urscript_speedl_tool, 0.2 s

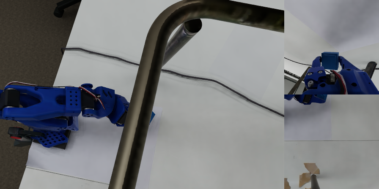R -3 627 178, 65 76 6, -46 33 82, 33. Camera 688, 0 94 35, 100 0 0

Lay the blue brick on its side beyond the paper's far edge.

speedl(in_tool([0.011, -0.127, 0.088, 0.65, -0.48, 1.36]), a=5)
rq_move(255)
